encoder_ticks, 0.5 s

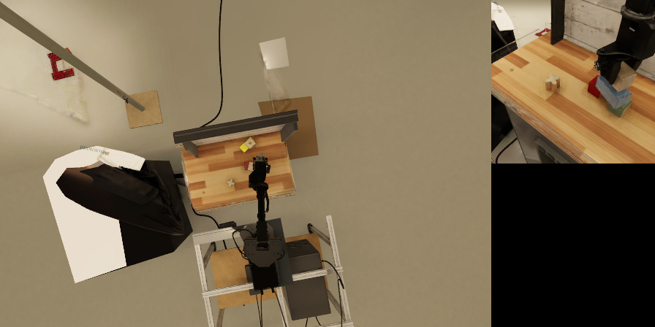R joints -10 6 27 2 57 101, 282 -52 90, 0 0 -100, 92 -39 0, 29. Camera 264 2 1353, 3 -1 -100, -19 -98 0
1935,2120,2350,2071,2699,3197,29

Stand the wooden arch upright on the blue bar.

1928,2120,2353,2071,2693,3199,0
